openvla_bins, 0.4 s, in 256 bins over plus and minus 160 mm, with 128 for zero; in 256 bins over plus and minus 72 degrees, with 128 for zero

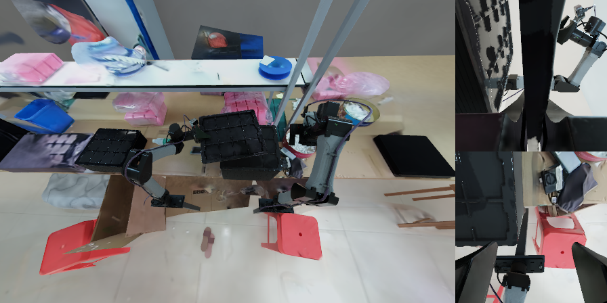R 364 -41 652, 7 1 100, 100 4 -7, 86. L -115 -89 779, 98 -19 6, -3 -44 -90, 9. Camera 1740, -4 -46 -88

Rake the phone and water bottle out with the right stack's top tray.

128 128 128 128 128 128 255 152 136 151 127 132 137 0
